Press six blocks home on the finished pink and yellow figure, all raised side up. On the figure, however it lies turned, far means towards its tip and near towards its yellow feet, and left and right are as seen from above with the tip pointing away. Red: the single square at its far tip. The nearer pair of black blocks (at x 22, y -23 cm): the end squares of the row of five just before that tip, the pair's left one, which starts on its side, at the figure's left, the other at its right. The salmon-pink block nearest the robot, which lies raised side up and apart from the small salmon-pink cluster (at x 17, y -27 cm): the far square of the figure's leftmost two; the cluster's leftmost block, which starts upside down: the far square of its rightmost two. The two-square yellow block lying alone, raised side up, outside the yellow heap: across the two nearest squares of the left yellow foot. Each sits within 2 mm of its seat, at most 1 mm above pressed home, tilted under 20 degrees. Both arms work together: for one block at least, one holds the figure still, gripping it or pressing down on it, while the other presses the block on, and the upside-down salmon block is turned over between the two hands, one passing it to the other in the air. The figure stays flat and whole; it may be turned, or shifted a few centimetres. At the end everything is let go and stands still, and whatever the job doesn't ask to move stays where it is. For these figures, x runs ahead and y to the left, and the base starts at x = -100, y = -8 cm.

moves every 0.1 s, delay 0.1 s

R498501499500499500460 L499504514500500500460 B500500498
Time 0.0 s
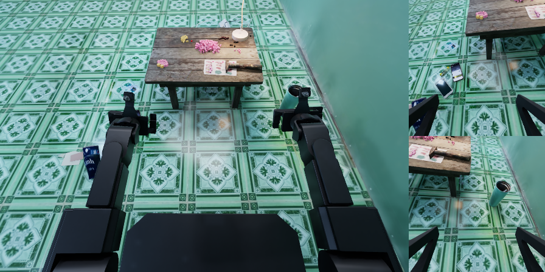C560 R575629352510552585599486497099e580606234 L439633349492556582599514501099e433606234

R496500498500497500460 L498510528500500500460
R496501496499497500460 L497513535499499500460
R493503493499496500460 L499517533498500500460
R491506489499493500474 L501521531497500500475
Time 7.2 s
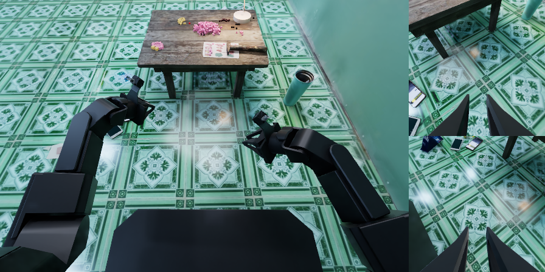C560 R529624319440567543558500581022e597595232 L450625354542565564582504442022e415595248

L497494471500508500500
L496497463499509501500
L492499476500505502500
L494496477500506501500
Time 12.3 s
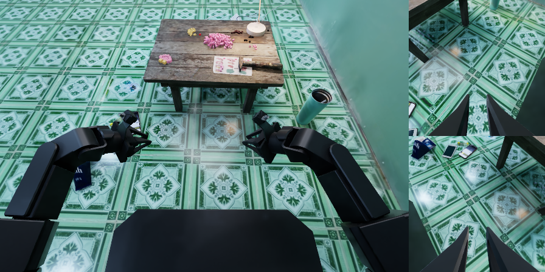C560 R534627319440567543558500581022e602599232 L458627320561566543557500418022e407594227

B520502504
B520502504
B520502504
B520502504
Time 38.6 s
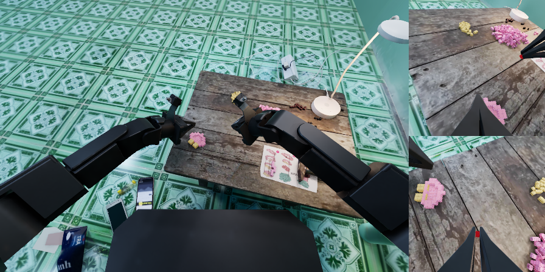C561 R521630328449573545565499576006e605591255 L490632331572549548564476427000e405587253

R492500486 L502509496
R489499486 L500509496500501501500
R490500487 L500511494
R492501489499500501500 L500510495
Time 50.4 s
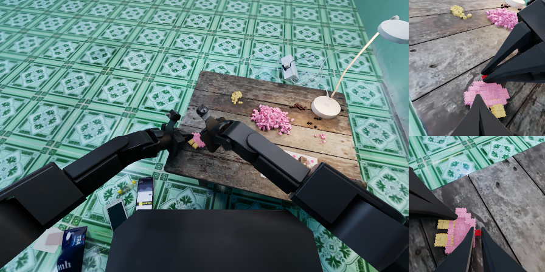C561 R496641327448573545565500576012e584599260 L488641325574549545561480423000e404587251

R495491506 L498506497
R495490506 L498506497
R495490506 L498506497
R496487506 L498506497
R498485506 L498506497
R499484505 L500501501500500501500
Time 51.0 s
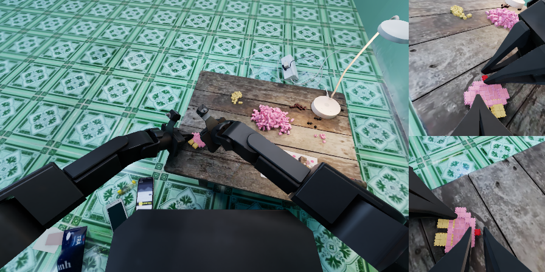C561 R496641327448573545565500576015e584599260 L488641325574549545561480423000e404587251

R498483505 L501496504501500500500
R497484505502500502500 L503493506502500499500
R498487505 L504490508
R499488506 L503490508
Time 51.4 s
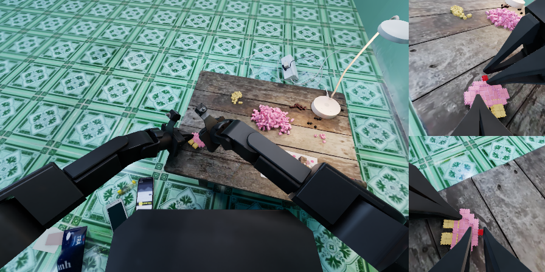C561 R495639327448573544565500576015e584599260 L488641325574549545561480423000e404587251

R499489506 L503487507
R500490506 L503485506502500498500
R500490507 L503484506503500498500
R500491506 L503481506503500498500
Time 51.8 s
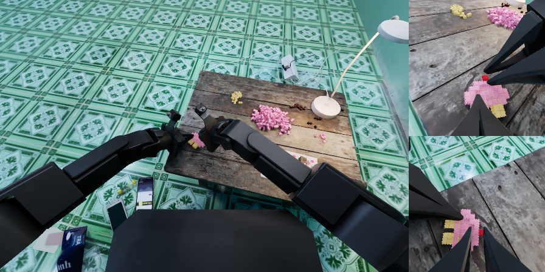C561 R495638326447573544564500576015e584599260 L488641325574550545561480423000e404587251

R501492507 L504479505503500497500
R501494506 L505479505503500496500
R501497503 L505480506502500496500
L507480507503500496500
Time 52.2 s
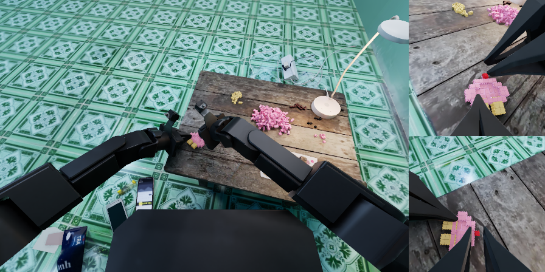C561 R495636328447572545565500576015e584599261 L487641324573552545561480424000e403587250

L508480508504500496500
L508480507503501496500
L508480507503501496500
L507480509504500496500
L506484507503500497500
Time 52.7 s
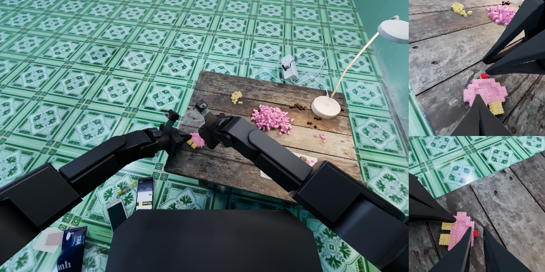C561 R495636328447571545565500576015e584599261 L487640324573551545561480423000e403586250

L504488507502500498500
L503492505
L502495503
L502498501
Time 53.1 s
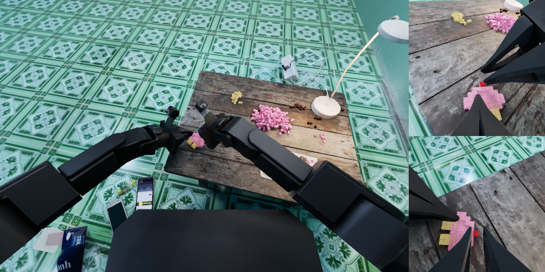C561 R495636328447571546565500576015e584599261 L488637325574549546560480423000e403586250

hold
hold
hold
R502497502500502500515 L494497498500500500529
R505494505500504501515 L488494495500500501529
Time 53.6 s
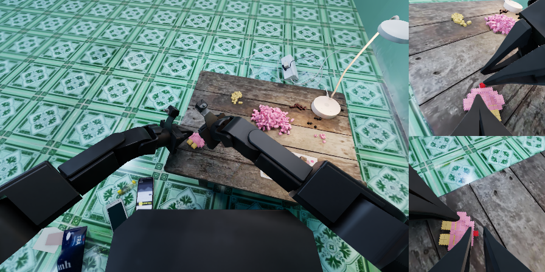C561 R495636328447572546565500576018e584599261 L488636325574549546560480423004e402586250

R509491510501507502509 L475493489501500503521
R512492512500509502500 L465494485501501505500
R511495509500508501500 L468498483499501505500
R512497510500509502500 L470499484500501507500
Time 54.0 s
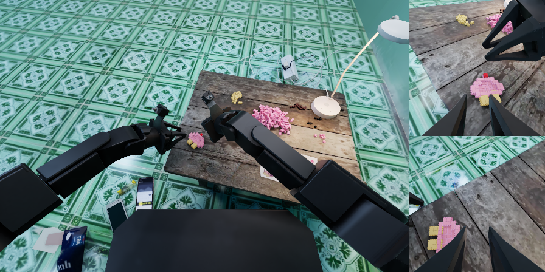C561 R499632334451570552573500568028e585599261 L479632322573551546561484422028e396581247

R514498513500511502500 L471499482501502508500
R516499515500512502500 L465501480501502510500
R509502507499507502500 L475503487500501508500
R511506510499508502500 L477502487500502507500
